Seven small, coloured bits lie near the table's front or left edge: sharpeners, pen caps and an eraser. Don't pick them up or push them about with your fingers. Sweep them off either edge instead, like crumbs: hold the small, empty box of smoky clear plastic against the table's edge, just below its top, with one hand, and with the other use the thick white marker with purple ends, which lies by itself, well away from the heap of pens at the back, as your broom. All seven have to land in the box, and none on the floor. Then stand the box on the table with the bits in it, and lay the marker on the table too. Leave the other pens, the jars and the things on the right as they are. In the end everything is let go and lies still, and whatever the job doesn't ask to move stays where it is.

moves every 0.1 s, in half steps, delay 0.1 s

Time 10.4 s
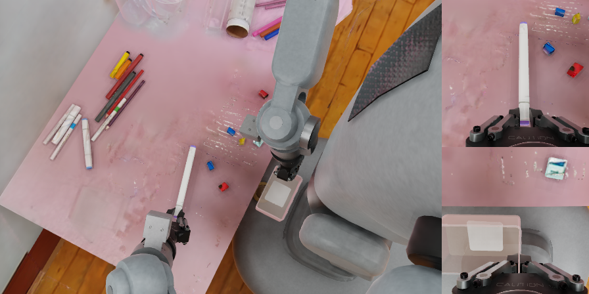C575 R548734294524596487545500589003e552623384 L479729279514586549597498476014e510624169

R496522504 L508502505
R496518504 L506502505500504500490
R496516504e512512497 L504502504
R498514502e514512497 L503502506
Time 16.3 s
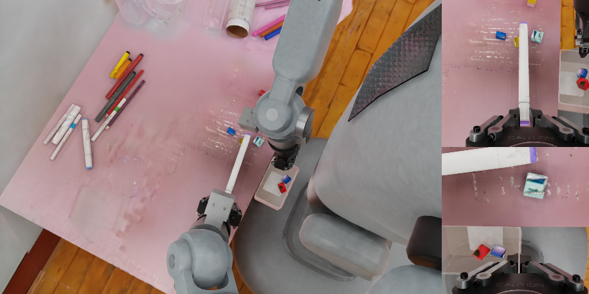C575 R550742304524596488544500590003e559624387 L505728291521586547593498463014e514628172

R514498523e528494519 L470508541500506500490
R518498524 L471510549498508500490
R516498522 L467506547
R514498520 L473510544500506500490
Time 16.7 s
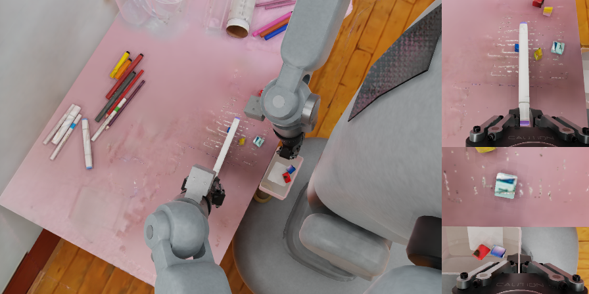C575 R553742310525596488544499590003e563622390 L498728301522586546591498460014e508635181

R512498523 L469514549500508500490
R510498521 L467508545500506500490
R508498519 L476520522
R510498519 L477532512e501518528
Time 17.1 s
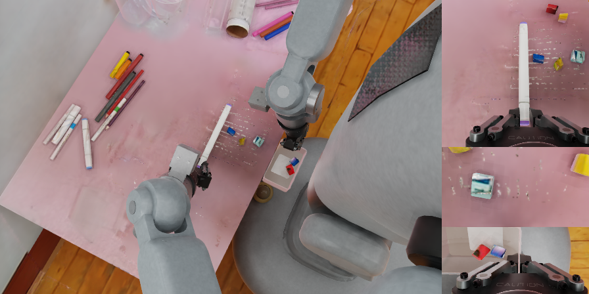C575 R554742314524596488544500590003e566619393 L492730309524586546590498456014e505639189

R509498515 L492536501e512518517
L509532495
R499498494 L536522482
R498498496 L553508477
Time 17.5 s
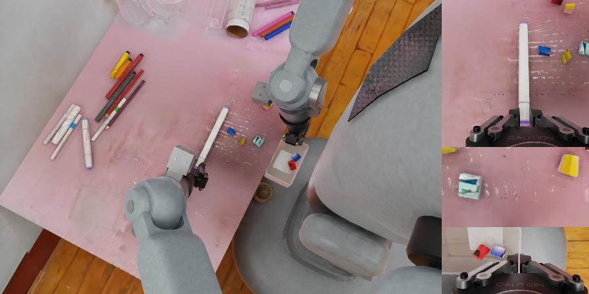C575 R556742316525596488544500590003e567618394 L494736308524586545590498456014e507640190

R498498496 L563502472
L563498474
L563498474
L563498474
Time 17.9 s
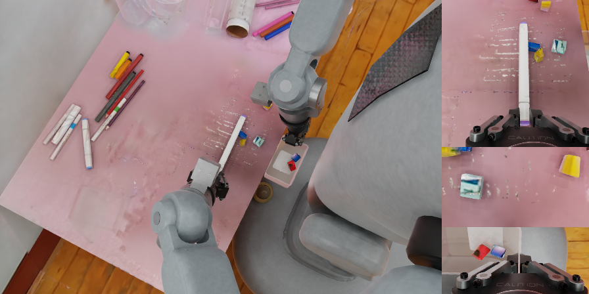C575 R555742316524596488544500590003e567618394 L504736303524586545590497456014e512639185

L563498474
L565500472
L552500479e534494477
L540500484e530496483
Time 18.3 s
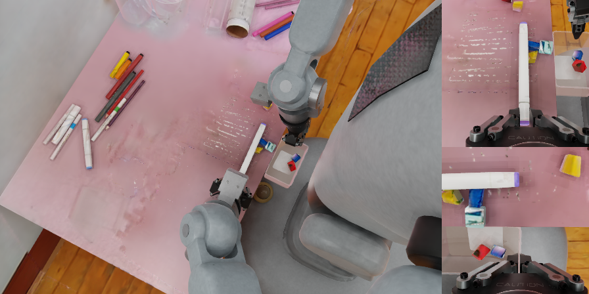C575 R555742316524596488544500590003e567618394 L518737296525586545590497456014e518637178

L533496489
L533498487
L534500483
L536500485
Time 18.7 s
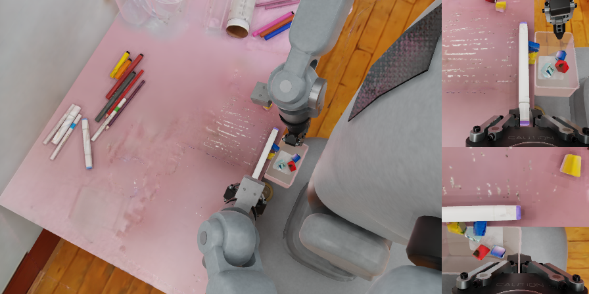C575 R555742316524596488544500590003e567618394 L524736293524586545590498456015e522635175

L523500490
L504490500
L491482505
L489480507e506502499
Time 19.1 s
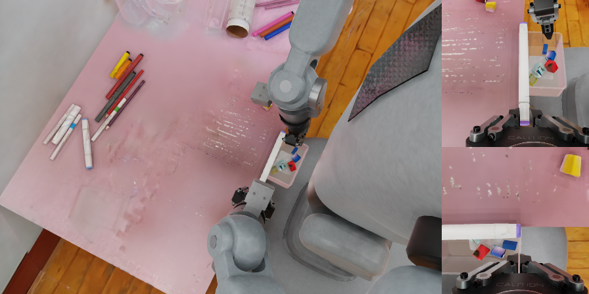C575 R555742316524596488544500590003e567618394 L527735292525586545590497456015e524634173

L491484505e510502499
L495488506
L495488506
L493488505
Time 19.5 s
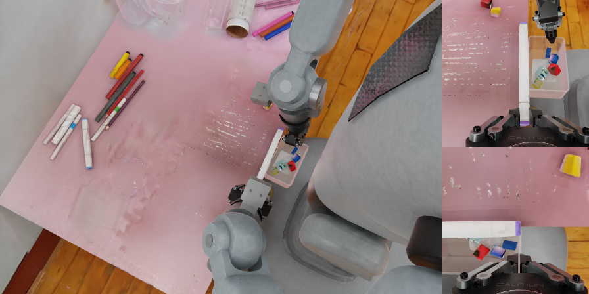C575 R555742316524596488544500590003e567618394 L525732293525586545590497456015e524634173

L491486505
L496492504
hold
Le510504501
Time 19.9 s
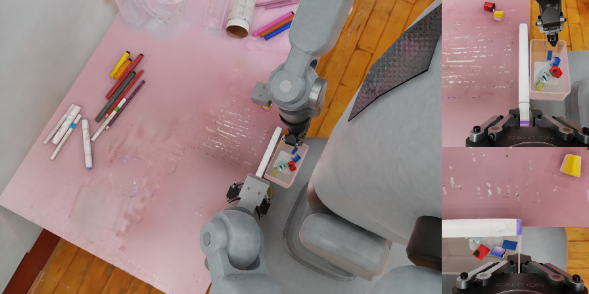C575 R555742316524596488544500590003e567618394 L524730294525586545590498456014e524634173

Le510504501
hold
hold
hold
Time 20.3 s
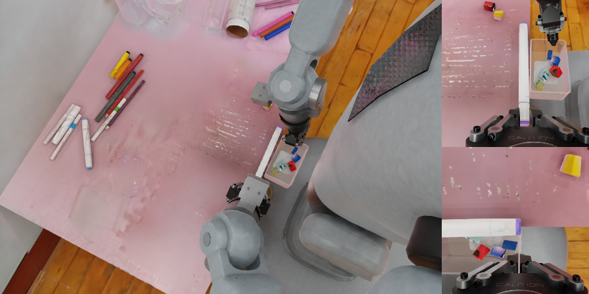C575 R555742316524596488544500590003e568618394 L524730294525586545590498456014e524636175

R507500511 L489496529500504500490
R514500522 L478494556500506500490
R514502522 L479496548
R514500523 L486502541498506500490
R517500532 L483502553498508500490
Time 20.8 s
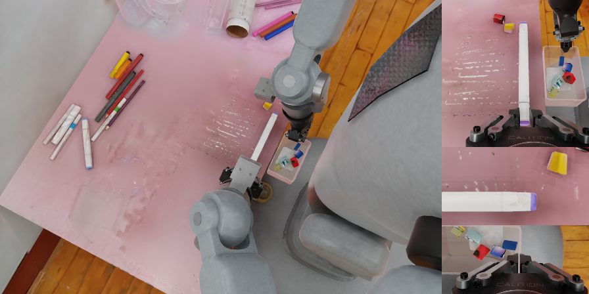C575 R557742319524596488544500590003e570616396 L521729303526586544588498453014e521640181

R517500532 L479498548e497530546
R517500532 L486504541498504500490e501528546
R520500538 L480504554498506498490
R518502536e535488514 L477502546
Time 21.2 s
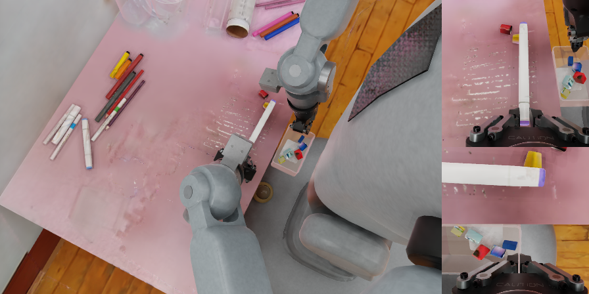C575 R561742326524596488544500590003e575613399 L517728316528586543585498448014e517646193

R517500532e537488512 L484508541500506500490
R520500536 L485512553498508500490
R517500534 L479506546e499522554
R515500532 L484510541498504500490e503520553
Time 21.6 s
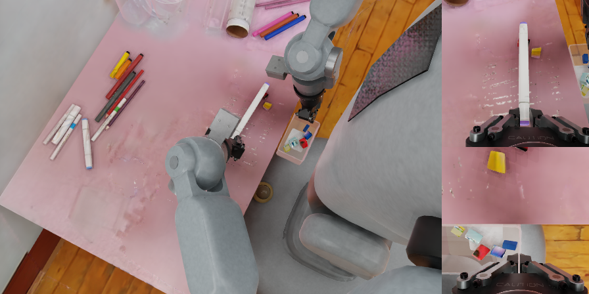C575 R565742333525596488544500590003e581610402 L513728326529586542583499445014e513650204

R515500536 L483512553498506498490
R517500532 L477508546
R513502527 L482522520
R511502529 L481532510
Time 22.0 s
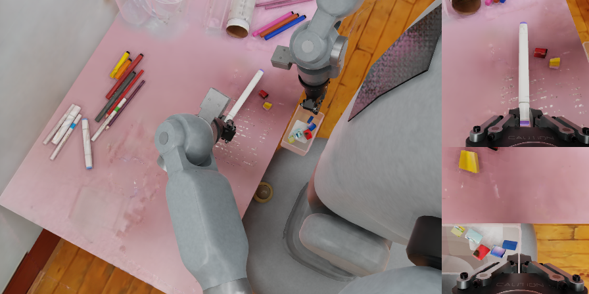C575 R567742337524596488544500590003e584607403 L510730334531586541582498443014e512652213

R510502525 L492532503e515508516
R503500512 L507534493e524510502
R500500504 L535524473
R500500504 L546508464
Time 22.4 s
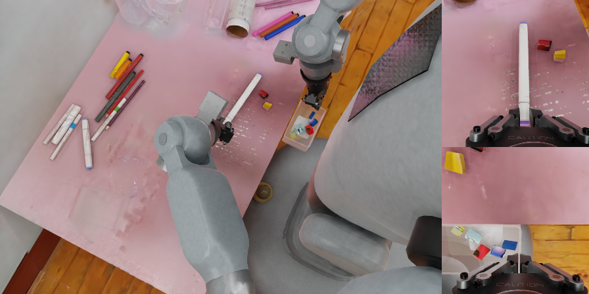C575 R568742340524596488544500590003e586606404 L511736333531586541582497442014e515653214

R502500504 L554500459
R502502504 L556498463
L556498463e548500461
L556498461e552500461
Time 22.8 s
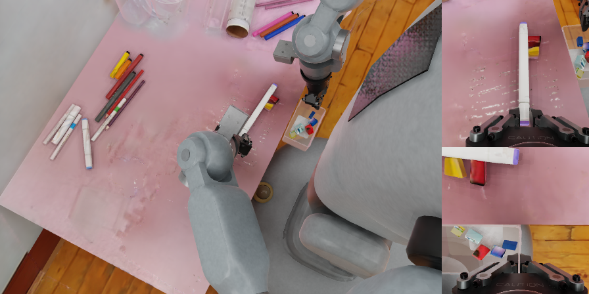C575 R568742340524596488544500590003e586606404 L521736326531586541582497443014e521653207

L545498468
L528498477
L526498479
L530500477
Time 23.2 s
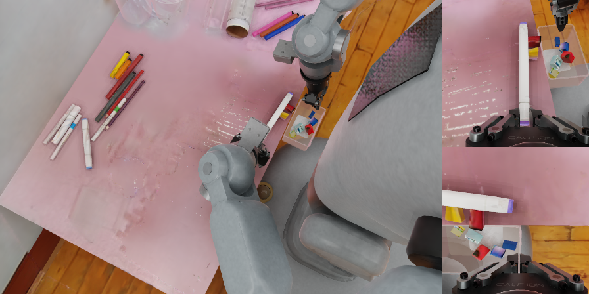C575 R568742341524596488544500590003e586606404 L529736320531586541582497443014e528653201

L532500477e540498480
L530500477e544498482
L519498490
L498488502
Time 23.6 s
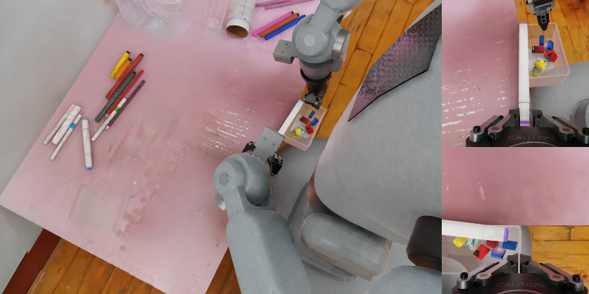C575 R568742341524596488544500590003e586606404 L536736316532586540582497442014e534652197

L487482505
L485482505e514504505
L490486503e521504506
L495486506
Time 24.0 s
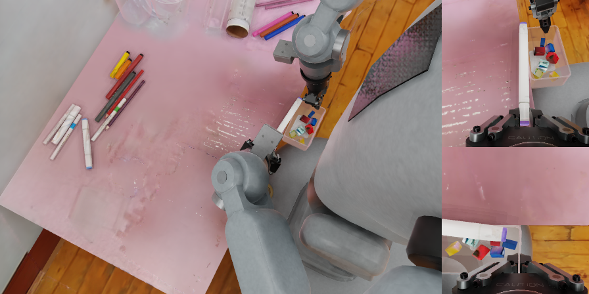C575 R568742341524596488544500590003e586606404 L534733317531586540582497442014e535652197

L493486505
L492488503
L492488503e519504508
L494494501e527506509
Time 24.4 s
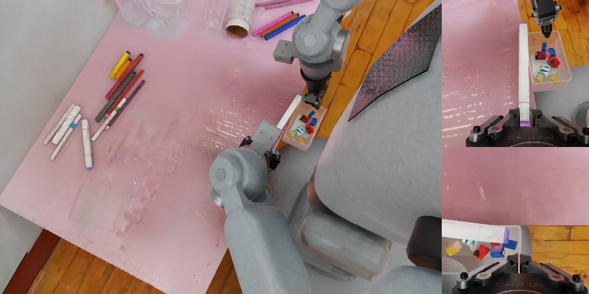C575 R568742341524596488544500590003e586606404 L533731317531586540582497442014e536653198

hold
hold
hold
hold
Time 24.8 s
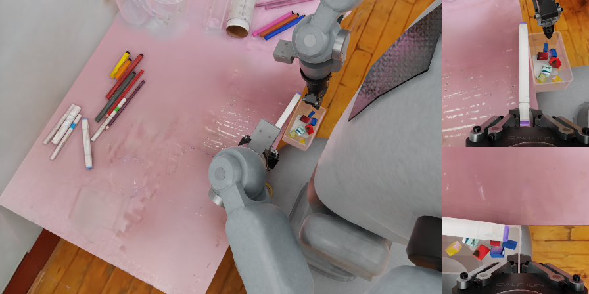C575 R568742341524596488544500590003e586605404 L533730318531586541582497443014e539653199

R504486496 L492500499
R511472493 L484500500
R509448491 L470502501500498502490
R507432491 L462504500500496500490e509506513
R501438490 L466504501e513506513
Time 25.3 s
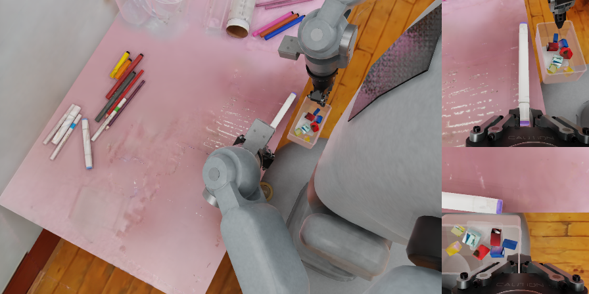C575 R571733340525596489544499590003e590601406 L528730318531586541582498443014e538654201

R490444495e531474507 L456506502500494500490
R479442504e529474507 L443506502500492500490
R461464512 L431504503500492500490
R448486519 L435504504498494500490
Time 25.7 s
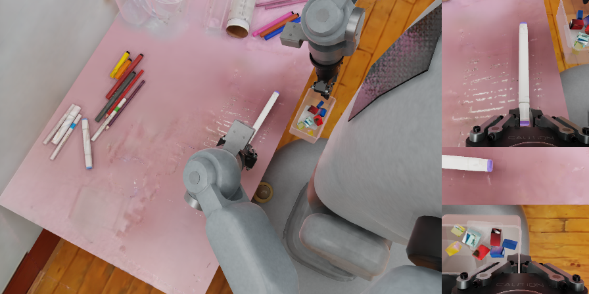C575 R568723341525596488544500590003e594596407 L517731319529586543585498447014e537655204

R441500530 L435506504498494500490
R438502532 L439508504500494500490
R439504530 L450512501500494500490
R445504529 L462512500
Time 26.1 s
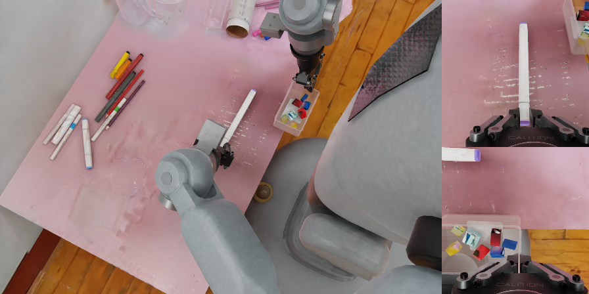C575 R557723346525596488544500590003e590596407 L505732320527586544587498450014e532655207

R462502520 L478508500
R468504515 L484510500500496500490
R471506513 L490512501
R471506513 L492512499
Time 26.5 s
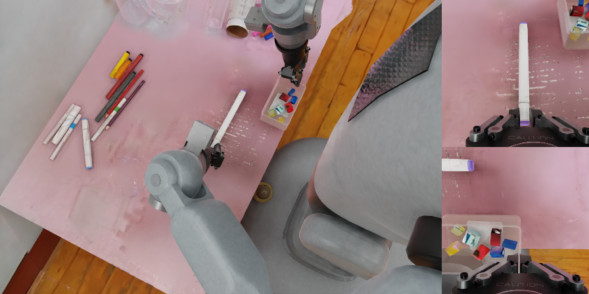C575 R552724350525596488544500590003e587596407 L501733320526586544587498451014e530655208

R477504510 L492508499
R483508506 L492508501
R487510505 L492508501
R490510503 L492508501
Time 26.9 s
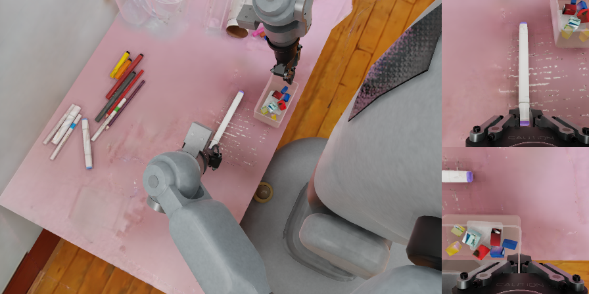C575 R548726352525596488544500590003e584597407 L500735320526586544587498452014e530656209

R490510501e480496500 L492506501
R490512501e478494500 L492506501
R491508505 L494506501500498500490
R494504503 L496504502
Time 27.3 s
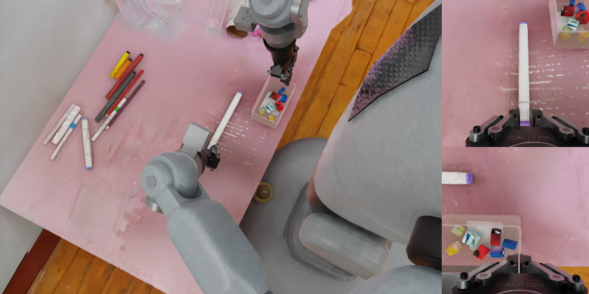C575 R547728352525596488544500590003e581597407 L499736320526586544588498452014e529656209

R496502502
hold
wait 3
R498500502500502502517 L500500500500500500520
R498500502500502502517 L500500500500500500520
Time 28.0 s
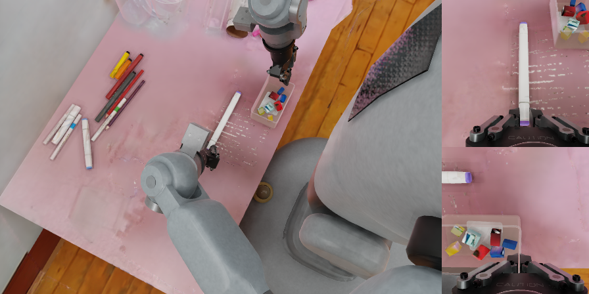C575 R546729352524596488544500590005e581597407 L499737320526586544588498452016e530656209

R500498500500500500514 L500500500500500500517
R498498498500500500505 L500500500500500500506
hold
hold
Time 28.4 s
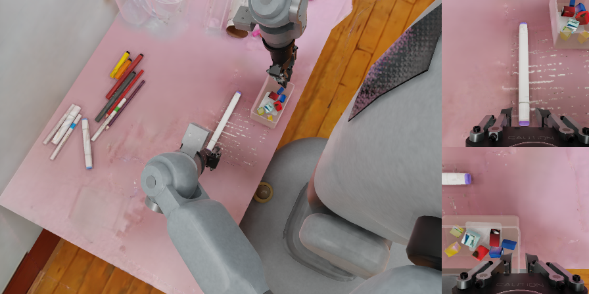C575 R546729352524596488545500590019e581597407 L499737320526586544588498452034e529656209

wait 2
R500486500 L497486494
R500474500 L493474489
R502448504502500502508 L488446479500500500512
R503426506503498506508 L487426471500500500512
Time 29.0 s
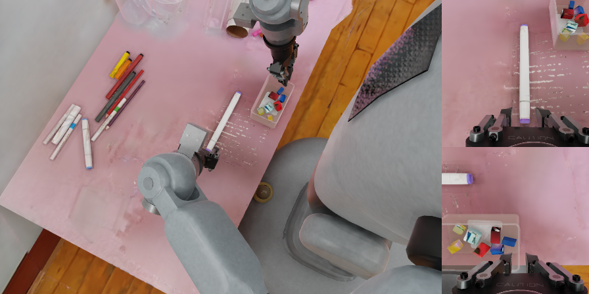C575 R547723353524596488545500589022e585593408 L498731318527586544588497453037e528655207

R505418511505498511518 L481416470500500502518
R507418513505500515514 L483416470500500502512
R503452506503500508509 L489448485502502502507
R500484498 L496482498e485492484
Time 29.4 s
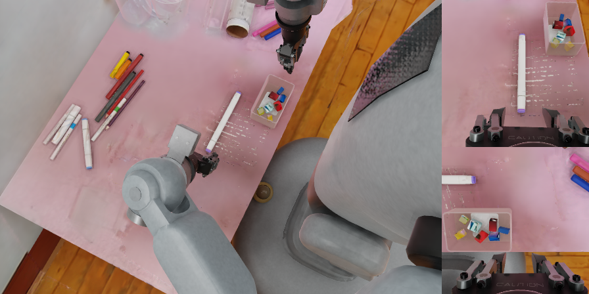C575 R548709356517598492545500589038e594586410 L494717312525586544588498453054e526652201

L504498498e489494491
hold
hold
hold
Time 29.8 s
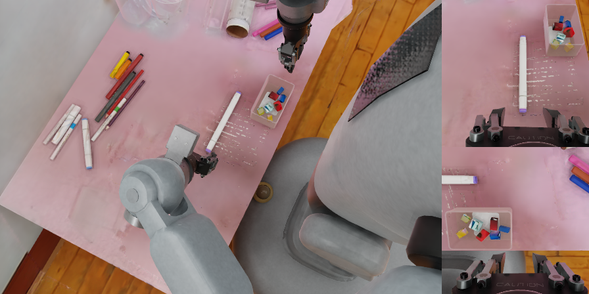C575 R548709355517598492545500589039e595585410 L494717312526586544588498453054e524652200

hold
hold
hold
hold
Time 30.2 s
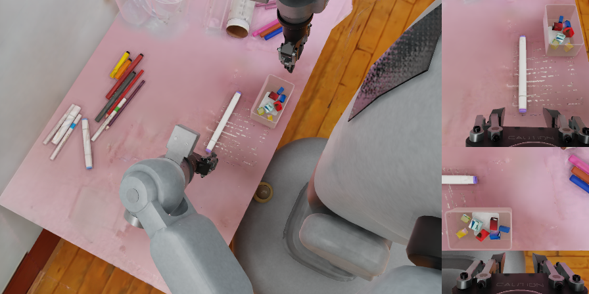C575 R548709355517598492545500590039e595585410 L494717312526586544588498453054e524651200

hold
hold
hold
hold
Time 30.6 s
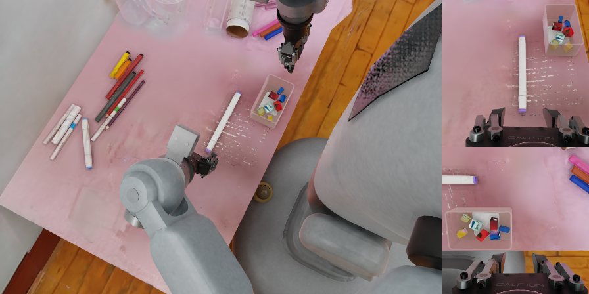C575 R548709355517598492545500590039e595585410 L495717312526586544588498453054e524651200

hold
hold
hold
hold
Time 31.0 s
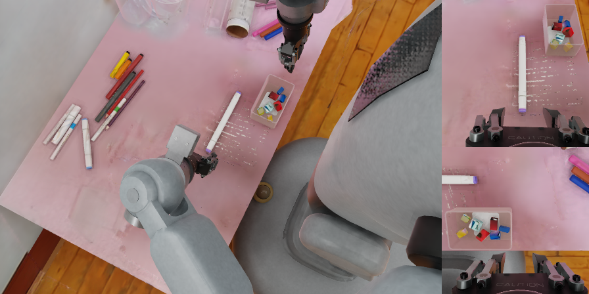C575 R548709355517598492545500590039e595585410 L495717312526586544588498453054e524651200

done
